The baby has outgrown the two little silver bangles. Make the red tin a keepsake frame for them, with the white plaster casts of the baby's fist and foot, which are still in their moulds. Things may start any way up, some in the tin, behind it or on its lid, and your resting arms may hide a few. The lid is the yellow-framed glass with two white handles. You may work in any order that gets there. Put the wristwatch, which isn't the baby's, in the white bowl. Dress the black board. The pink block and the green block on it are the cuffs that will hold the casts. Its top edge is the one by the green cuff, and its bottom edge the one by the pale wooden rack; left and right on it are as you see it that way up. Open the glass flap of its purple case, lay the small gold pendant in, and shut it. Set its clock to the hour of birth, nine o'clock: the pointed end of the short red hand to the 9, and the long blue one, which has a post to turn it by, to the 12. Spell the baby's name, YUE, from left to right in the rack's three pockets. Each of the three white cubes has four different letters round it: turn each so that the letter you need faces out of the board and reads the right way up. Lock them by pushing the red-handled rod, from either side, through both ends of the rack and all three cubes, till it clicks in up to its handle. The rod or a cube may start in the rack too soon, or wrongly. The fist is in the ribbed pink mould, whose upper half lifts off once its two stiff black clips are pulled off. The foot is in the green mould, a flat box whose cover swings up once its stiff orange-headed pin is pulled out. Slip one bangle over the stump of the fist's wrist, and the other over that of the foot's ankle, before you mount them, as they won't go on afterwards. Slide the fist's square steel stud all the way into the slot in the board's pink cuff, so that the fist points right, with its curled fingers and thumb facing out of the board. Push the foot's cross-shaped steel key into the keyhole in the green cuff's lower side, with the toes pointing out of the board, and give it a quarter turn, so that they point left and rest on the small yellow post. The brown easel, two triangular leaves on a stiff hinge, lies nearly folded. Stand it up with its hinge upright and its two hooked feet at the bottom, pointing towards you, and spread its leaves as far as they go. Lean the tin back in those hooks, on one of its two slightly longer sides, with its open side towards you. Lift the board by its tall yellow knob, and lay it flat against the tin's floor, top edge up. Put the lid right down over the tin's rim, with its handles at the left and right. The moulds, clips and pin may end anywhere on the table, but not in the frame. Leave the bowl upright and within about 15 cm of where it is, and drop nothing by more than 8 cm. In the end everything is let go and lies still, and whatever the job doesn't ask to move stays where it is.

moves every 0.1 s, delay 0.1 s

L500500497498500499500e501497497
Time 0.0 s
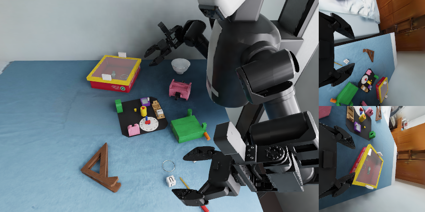C543 R478653506421556475468497595093e598647500 L512624316425559529536500593092e608633329

L499501491493501496500e503489488
L498502482486503493500e506478477
L496503475479506490500e507467468
L492502472474508487500e503457461
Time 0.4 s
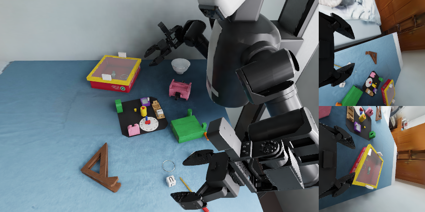C543 R478653506421556475468497595093e598647500 L511624311430568522539511592092e609627323

L487500473471511486500e496448458
L479500479469515485500e488443458
L473502485469517485500e478442461
L467505496470520485500e469444466
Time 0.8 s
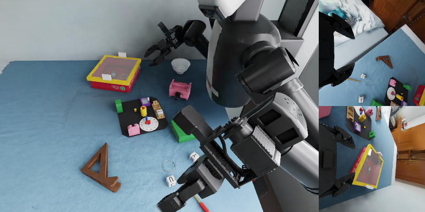C543 R478653506421556475468497595093e598647500 L504623300446584499557538573092e607607307

L464509506473522486500e462449473
L463514515476523487500e458457480
L466518520480522489500e457466487
L472520523485519491500e461475492
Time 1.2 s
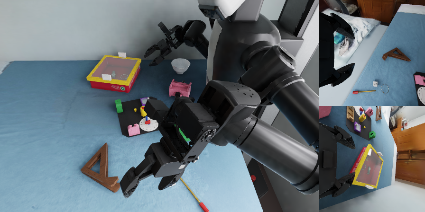C543 R478653506421556475468497595093e598647500 L489626302458589480581546535092e593588296

L479517520489515493500e469484496
L488511513494509496500e480491498
L496506505498503498500e492497500
L499502501
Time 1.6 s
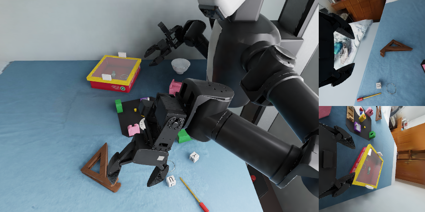C543 R478653506421556475468497595093e598647500 L482632309461589476589543514092e582582294

hold
hold
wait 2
L498501500499501499500e497499500
L493503499497502498500e490496500
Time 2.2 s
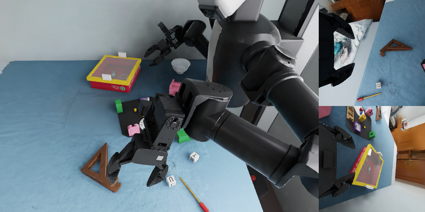C543 R478653506421556475468497595093e598647500 L481632309462589476590542514092e581582294

L486506500495504496500e479492500
L478509501493505493500e467489502
L471512504491507492500e456489505
L465515509489509491500e449490509
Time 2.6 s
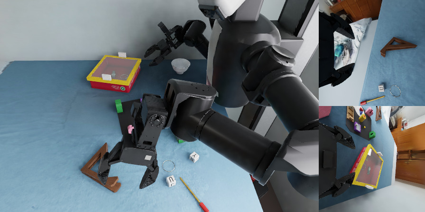C543 R478653506421556475468497595093e598647500 L474635309467589470593537505092e570578295

L463520514488510489500e442491515
L459523520488511489500e438494522
L458526528487511489500e436499529
L460529536487512489500e437505537
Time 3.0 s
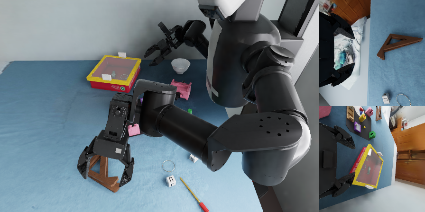C543 R478653506421556475468497595093e598647500 L458642315474588460597522487092e547576302

L462532545488513490500e441510543
L466532550489512491500e446514547
L472533554490512491500e453518551
L478532556491511492500e461520551
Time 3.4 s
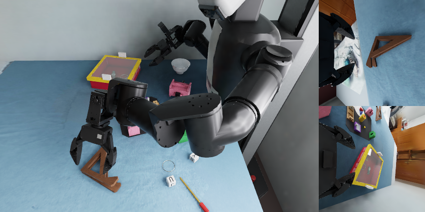C543 R478653506421556475468497595093e598647500 L443654333478583449595505468092e524579319

L484530555492510494500e469520549
L490527551494509495500e477519544
L495522543495508495500e484516537
L498517532496506496500e490513528
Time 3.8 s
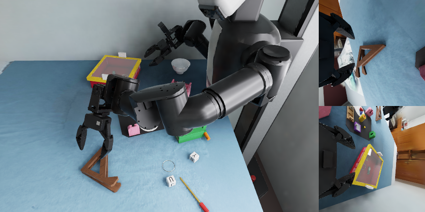C543 R478653506421556475468497595093e598647500 L437664353478579443589493455092e512586337

L499510520498503498500e494508517
L500505508e498503507
L500502501
hold
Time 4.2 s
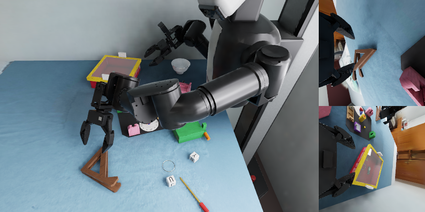C543 R478653506421556475468497595093e598647500 L436668360477578442587490452092e509589344

hold
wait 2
L500503499500500500460
L499505497500500500460
L499506496500500500460
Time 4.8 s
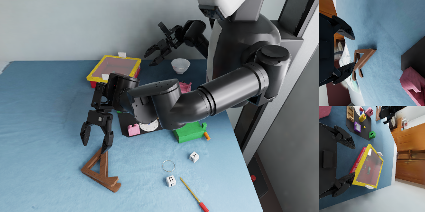C543 R478653506421556475468497595093e598647500 L436668360477578442587490452079e510589344

L499506496500500500460
L499506496500500499475e498494503
L499506495500500499485e497492504
L496502495499500501495
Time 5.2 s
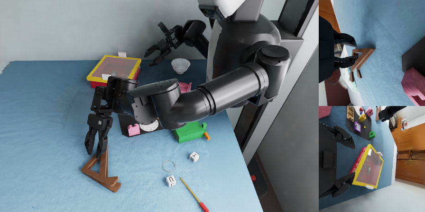C543 R478653506421556475468497595093e598647500 L436671358478579443587489452033e509589344

L497504495
L498504497
L499505497
L499505498
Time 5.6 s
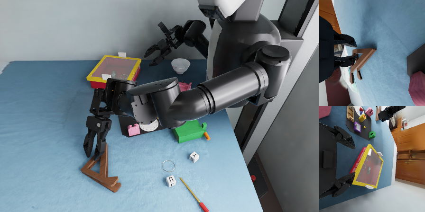C543 R478653506421556475468497595093e598647500 L434673357477578442587490452031e509589344

L500505498
L500504498e498495503
L500504498e498494503
L498499498
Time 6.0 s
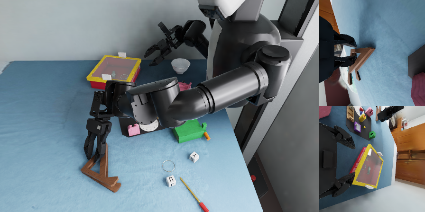C543 R478653506421556475468497595093e598647500 L434675356478579442587489452031e509589345

L499500499
L498501499
L498502498
L499502499
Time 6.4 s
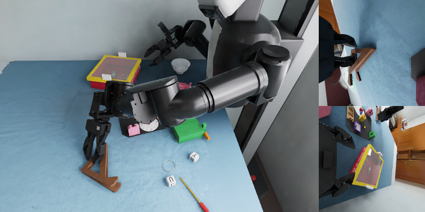C543 R478653506421556475468497595093e598647500 L434675355477578442587490452031e509588345

L500502499
L500503499
L500503499
L500503499
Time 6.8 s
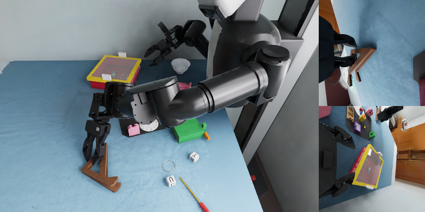C543 R478653506421556475468497595093e598647500 L433676354477578442587490452031e509589345

L500503499
L500503499
L501502500
L501503500e499496502
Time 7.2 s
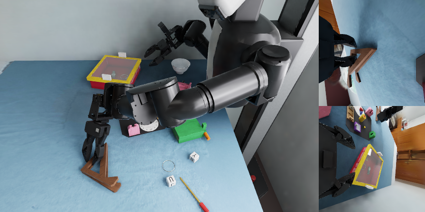C543 R478653506421556475468497595093e598647500 L433676354477578442587490452031e509589345

L501503499e499497502
L502503498
L502503499
L502503499500500499470
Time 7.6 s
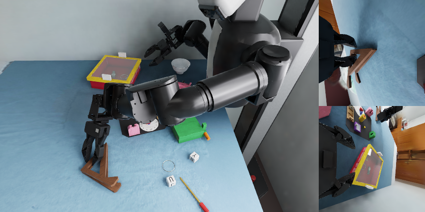C543 R478653506421556475468497595093e598647500 L433677354477578442587490452031e509588346

L502502499500500499470
L501501500500500500479
L501501500500500500483
L501501500500500500482
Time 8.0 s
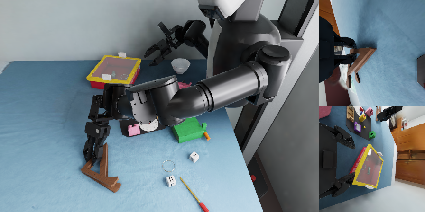C543 R478653506421556475468497595093e598647500 L433677353477578442587490452019e509588346

L501501500500500500482
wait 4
L504498502505495497490
L507494504510491495490
L507493505514488494490
L504492505514488495490
L502491505514488496490
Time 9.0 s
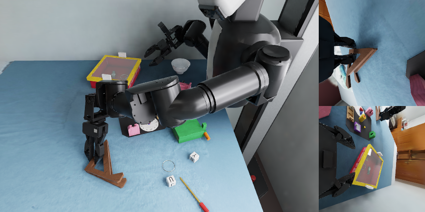C543 R478653506421556475468497595093e598647500 L436676355490587452592489462019e509587344

L502492506514488496490
L500492505515487497490
L499493505515487497490
L498493504515488498490
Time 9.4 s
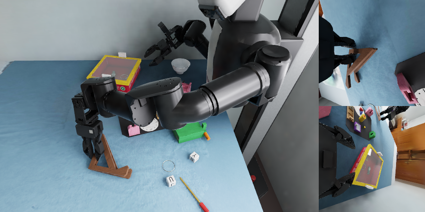C543 R478653506421556475468497595093e598647500 L438674357503596471597490477019e510587341

L498493505515488499490
L496493505515488500490
L495494505515488500490
L494494505515487500490
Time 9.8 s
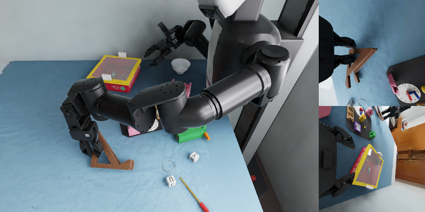C543 R478653506421556475468497595093e598647500 L438673359508599490599491490019e511587339

L493494505515487501490
L492495505515488502490
L492495504515488502490
L490496504515487503490
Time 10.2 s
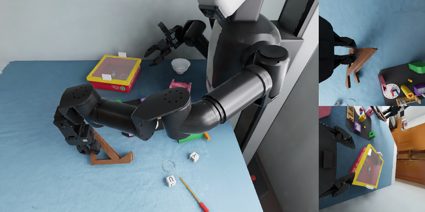C543 R478653506421556475468497595093e598647500 L436671362507599513600493505019e513589335

L489495504515487504490
L488496504515488504490
L488496505514488504490
L486497505514488505490
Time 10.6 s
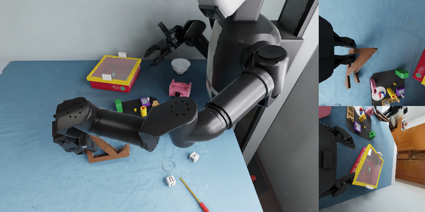C543 R478653506421556475468497595093e598647500 L431670364496593536597495524019e517593330

L486497505514488506490
L485498505513489507490
L485498504512489507490
L490498503508493504490
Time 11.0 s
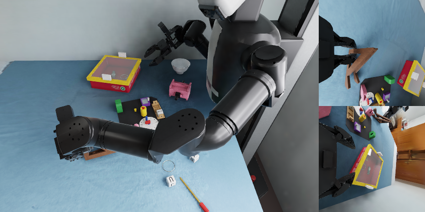C543 R478653506421556475468497595093e598647500 L425669366481584551592497540019e521597326

L491499503507494504490
L488499504508493505490
L489500502507493505490
L492499501505496504490
